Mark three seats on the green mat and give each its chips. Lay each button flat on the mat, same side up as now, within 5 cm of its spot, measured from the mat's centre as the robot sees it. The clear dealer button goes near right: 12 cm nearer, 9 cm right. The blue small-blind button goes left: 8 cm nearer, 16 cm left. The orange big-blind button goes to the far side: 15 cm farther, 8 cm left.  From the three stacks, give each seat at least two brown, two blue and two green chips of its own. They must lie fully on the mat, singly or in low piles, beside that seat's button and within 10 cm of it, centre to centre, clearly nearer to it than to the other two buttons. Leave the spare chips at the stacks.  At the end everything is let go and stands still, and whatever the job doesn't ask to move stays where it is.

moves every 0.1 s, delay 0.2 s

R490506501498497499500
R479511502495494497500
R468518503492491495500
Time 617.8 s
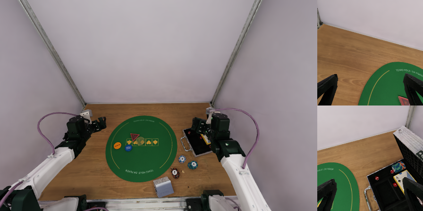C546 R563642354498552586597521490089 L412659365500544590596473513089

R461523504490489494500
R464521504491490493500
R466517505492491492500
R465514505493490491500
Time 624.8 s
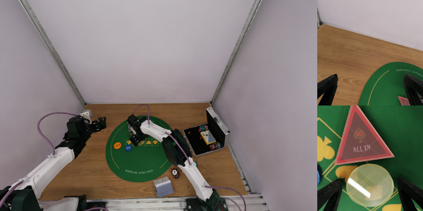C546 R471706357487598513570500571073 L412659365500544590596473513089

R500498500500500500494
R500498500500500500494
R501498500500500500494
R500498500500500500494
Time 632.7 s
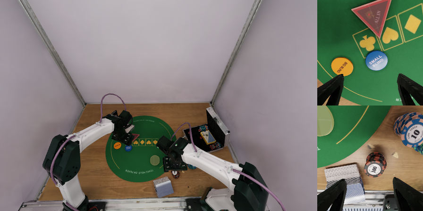C546 R525686306503600502600497509062 L451692346503600507593500462072

R499503490497501503500 L500508493495504503500
R498504491497501503500 L500509493495503502500
R498504491497500503500 L500511494495503502500
R497503491497500503500 L500510494495503502500
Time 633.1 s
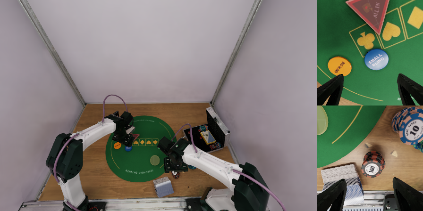C546 R526688305503600501600497507062 L451694345501600504592500461072

R497502491497500503500 L500507494496503502500
R497501491497500503500 L501505494497503502500
R498500490497500503500 L501502495497502501500
R498500490497500502500 L501502495497502501500
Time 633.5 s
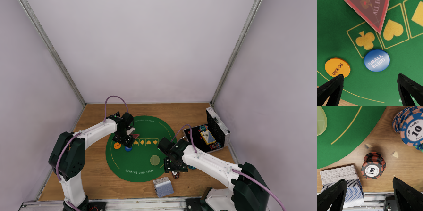C546 R526689306503600501600497507062 L451696344500600502592500460072

R498499490497500502500 L500502495497502501500
R498498491497500502500 L500502495497502501500
R499498493 L500502495497502501500
R500499495 L500501495
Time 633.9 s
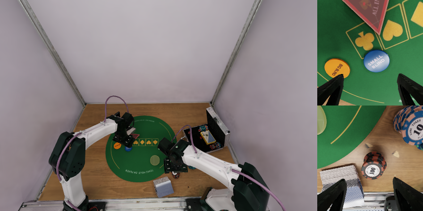C546 R526689305502600501600498506062 L451696344500600502591500459072

R502500496 L500499496
R502500497 L500498498
R502500498 L500498500
hold
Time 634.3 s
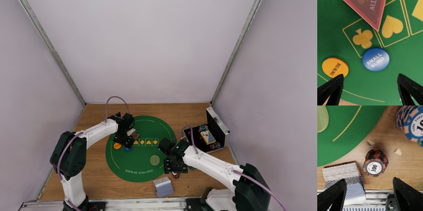C546 R526689304500600499600500506062 L451697343499600499591500458072

hold
hold
hold
R502507503 L505508501
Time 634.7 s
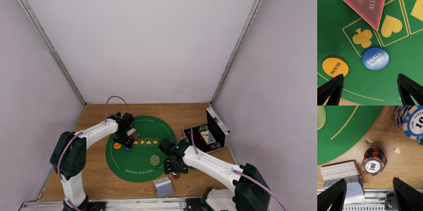C546 R526689303501600498600499506062 L451697343499600499591500457072

R504515505 L511516502
R504522505 L512524502
R501524507 L511528503
R498520509502499502500 L506523504502498499500
R496517510502499502500 L502519502502497499500
R496512509 L500514499501497500500
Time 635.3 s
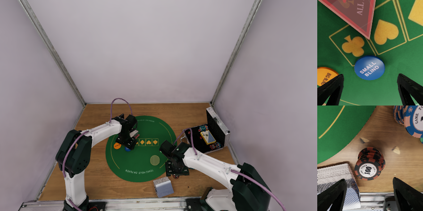C546 R528695302502600497600498506062 L455703344499600498589500455072

R497509508 L499512498501497500500
R498506507 L499510498
R498505506 L498509496
R499505505 L498508496
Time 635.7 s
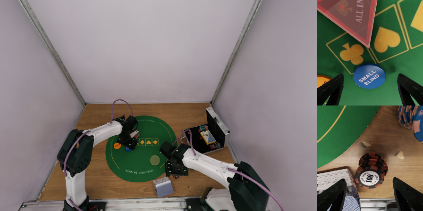C546 R528696303501600498600499506062 L455704345500600500590500456072

R499505505 L498508496
R499504504500500500495 L498506496499498501495
R499503503500500500495 L499503499500499501495
R499501501500500500494 L499501500500499501494
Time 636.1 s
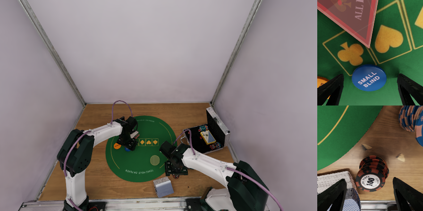C546 R528697304501600499600499506061 L455706344500600500590500457072

R500500501500500500494 L499501500500500501494
R500500500500500500494 L499501499500500501494
R500500500500500500494 L499501499500500500494
R500500500500500500494 L499500500500500500494
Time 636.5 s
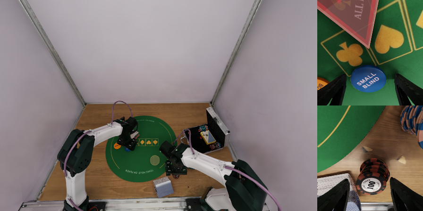C546 R527698305501600499600499506053 L455706344500600500591500458064

R500500500500500500494 L499500500500500500494
R500500499500500500494 L499500500500500500494
R500500499500500500494 L499500500500500500494
R501500499500500500494 L499500500500500500494
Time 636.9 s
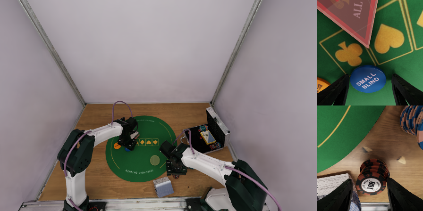C546 R527698305501600499600499506045 L455707344500600499591500458056

R500500499500500500494 L499500500500500500494
R500500500500500500494 L499500500500500500494
R500500500500500500495 L499500500500500500494
R500500500500500500495 L499500500500500500494
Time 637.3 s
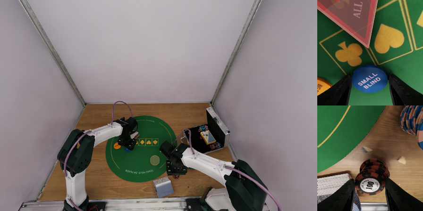C546 R527698305501600499600499506039 L455707344500600500591500458049

R500500500500500500507 L499500500500500500495
L500500500500500500495
R500490500 L500493500500500500507
R500480501500498500500 L500487500
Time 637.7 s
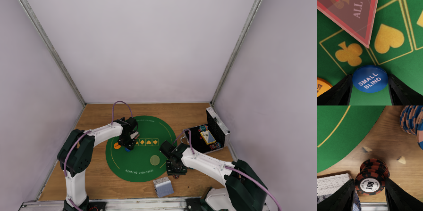C546 R527698305501600499600499506039 L455707344500600500591500458048

R493478512500494500500 L498480499
R486476524501491501500 L496473498
R478485537501488502500 L491471494
R477496540500486500500 L488470494
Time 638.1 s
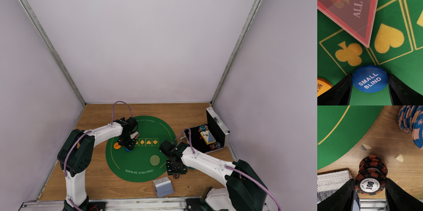C546 R527695305501600498600499509039 L455707343500600499591500458048

R478502538500485500500 L486471495503500498500
R476502540501484501500 L479479491
R474500544502483502500 L474486486
R473499546503484503500 L474490485
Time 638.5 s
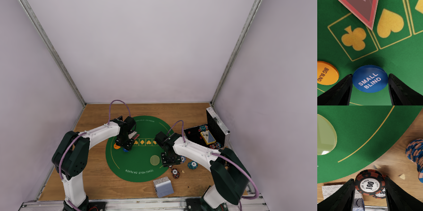C546 R521695316503600496598498520039 L452702340499600498591500459048

R473500547503483503500 L476491488
R473501545503483502500 L479492492504501498500
R474501544503484502500 L482494495505501498500
R482499531502488502500 L488493500505501498500
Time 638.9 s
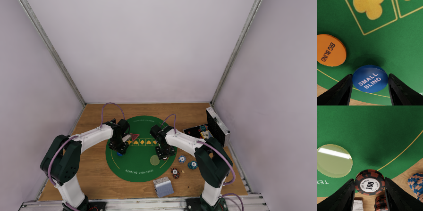C546 R513698328503600497594498534039 L443702333498600495591500460048

R487501525501490501500 L493496504505501498500
R490502521501491501500 L496498506505502498500
R487503523501491501500 L496500504504501498500
R488504521501492501500 L496499504504501498500
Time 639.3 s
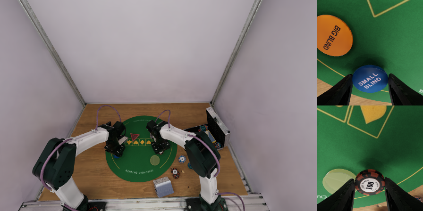C546 R507700336502600498589499545039 L439703331499600496592500460048

R490501517501493501500 L498496506504501498500
R493501513502495501500 L499496507505501498500
R495501510502497501500 L500496508505501498500
R496503508 L500497507504501499500
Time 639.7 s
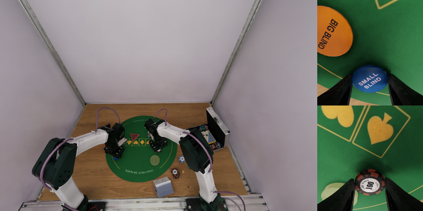C546 R504703340502600498586499551039 L438706330499600495592499460048

R496505509 L500496507504501499500
R496507508502499501500 L500498507504501499500
R497508507 L500499507504501499500
R498506506 L500499506503501499500
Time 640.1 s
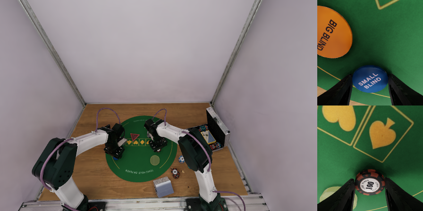C546 R504705341502600498585499553039 L438706330499600496592500460048

R499503504 L500499506503501499500
R500502503 L501499506503501499500
R500502503 L501498506503501499500
R501502502 L501498506503501499500
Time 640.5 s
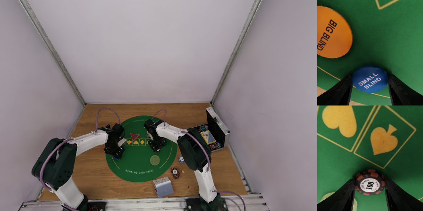C546 R503706342501600499585500553039 L438706330499600496592500460048

R501502502 L500499506502501499500
R501501502 L500499506
L501499505
L501498505
L501499505
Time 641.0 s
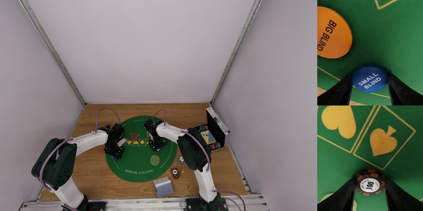C546 R503706343501600499585500553039 L438706330499600496591499459048

L501499505
L501499505
L501499505
R499500500500499500519 L501499505502500499520
R499500500500499500519 L501499505502500499520
R499500501500499500513 L499499506503500500515
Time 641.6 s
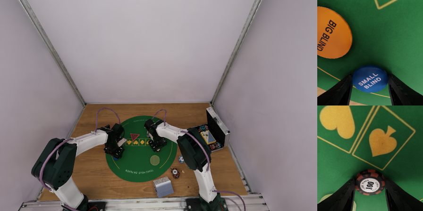C546 R503706343501600499585500553041 L438706329500600496591499459050

L497499500
L498499493497500502500
L498499491496500502500
R499500501 L499499491496500501500
